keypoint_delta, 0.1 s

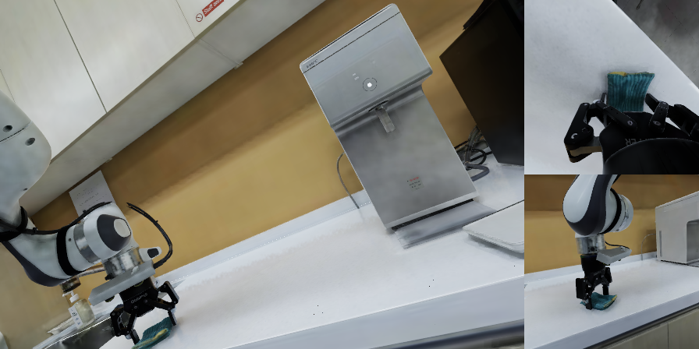R -387 206 650, 0 100 0, -97 0 -23, 85. Camera 210, 3 -5 100, 90 44 0

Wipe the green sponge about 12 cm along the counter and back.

R500497497500500500500500500
